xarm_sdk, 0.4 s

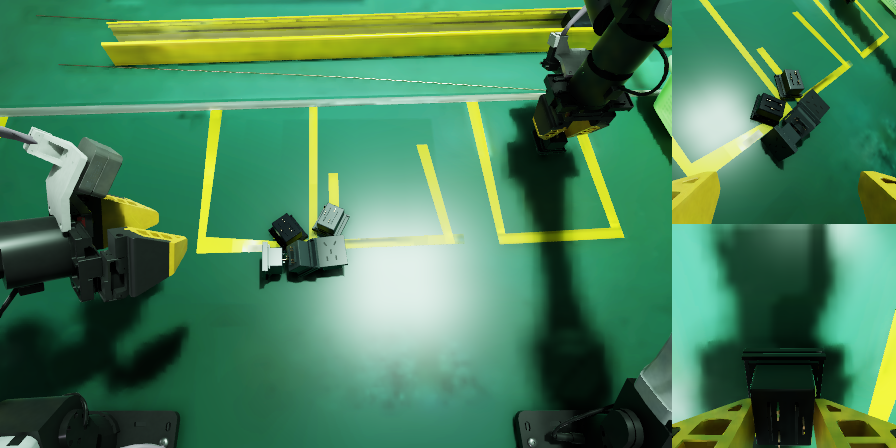R 430 -331 48, -3 1 -100, 6 -100 -1, 27. L 213 200 171, 41 -71 -57, -59 -68 43, 71. Camera 52 13 563, 39 0 -92, 0 -100 0
right.set_servo_cartesian([430.4, -330.6, 48.3, -179.6, 1.5, 3.5])
right.set_gripper_position(246)
left.set_servo_cartesian([212.8, 200.4, 171.5, 143.5, -44.4, -13.5])
left.set_gripper_position(638)

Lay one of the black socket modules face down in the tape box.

right.set_servo_cartesian([431.7, -330.7, 37.9, -179.6, 2.1, 3.5])
right.set_gripper_position(0)
left.set_servo_cartesian([212.8, 200.3, 171.4, 143.4, -44.4, -13.5])
left.set_gripper_position(634)
